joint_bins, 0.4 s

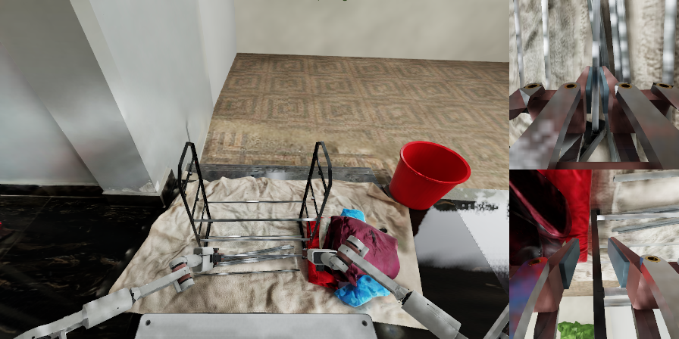R joints 122 -70 -143 -76 13 60 -132, 566 -225 132, 53 1 -85, 0 100 1, 34. L joints -98 -82 145 -61 4 28 33, 589 153 37, 46 -31 -83, -88 -2 -48, 8. Torso joints 106. Base. Camera 113 1 1051, 71 0 -71, 0 -100 0

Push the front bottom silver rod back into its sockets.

128 127 127 133 128 124 128 111 128 128 128 128 128 128 128 15 128 128 128 128
